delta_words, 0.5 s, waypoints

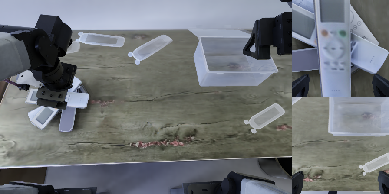R 266 255 252, -1 89 45, 100 -1 5, 90. L -236 450 254, -22 96 18, 11 -16 98, 75. Camera 557, 3 88 47, 100 -3 0

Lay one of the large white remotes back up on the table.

L left 1 down 3 near 6 tipnear 2 ccw 1 tipleft 1 close 1
